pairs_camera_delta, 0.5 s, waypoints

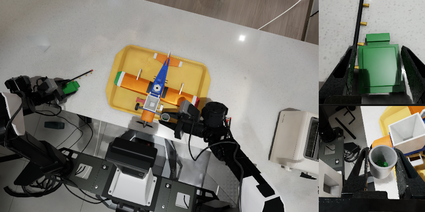R 18 44 653, -89 -22 39, 41 -74 53, 30. L -389 -86 807, 70 -40 60, 52 85 -5, 53. Camera 810, -1 -9 -100

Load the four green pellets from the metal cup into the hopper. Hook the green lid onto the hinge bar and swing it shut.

R: position x=-58 y=-33 z=+10 rotation rx=-11.3 ry=-4.0 rz=+2.8 grip=-30 | L: position x=-1 y=+5 z=+7 rotation rx=-2.3 ry=-0.3 rz=-0.6 grip=-40
